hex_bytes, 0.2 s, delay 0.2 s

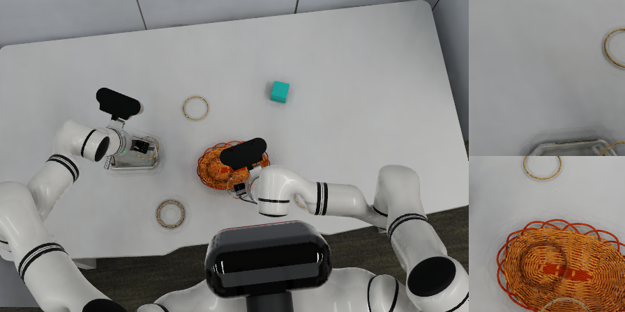R 35 1278 290, -10 95 29, 94 0 35, 2. L -237 1282 390, 11 95 29, 94 0 -35, 2. Camera 1366, 0 96 27, 100 0 0

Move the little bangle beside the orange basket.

7C37878327F97FD7FEFFF7D679E84981A7FC7D8FFF
